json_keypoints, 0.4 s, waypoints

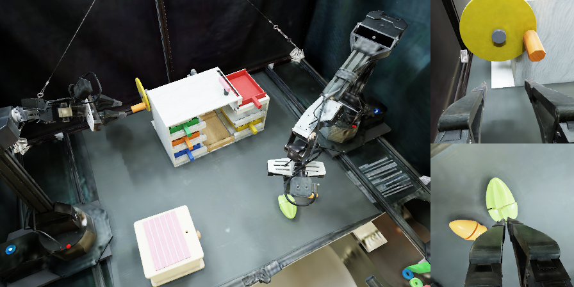R -164 -147 94, -21 10 -97, 50 87 -2, 0. L 308 217 151, 3 -94 -34, -100 -3 -2, 48. Camera -447 227 889, 54 -25 -80, -43 -90 0
{"right": {"points": [-138.1, -159.2, 210.4, -168.6, -156.0, 94.0, -158.7, -138.6, 93.6]}, "left": {"points": [304.5, 329.3, 192.4, 274.0, 215.8, 150.5, 342.3, 217.6, 151.7]}}

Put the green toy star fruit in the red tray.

{"right": {"points": [-139.3, -157.8, 207.7, -180.3, -171.9, 91.9, -152.4, -118.8, 91.1]}, "left": {"points": [288.8, 330.0, 208.6, 259.2, 216.3, 166.9, 327.2, 218.3, 168.4]}}
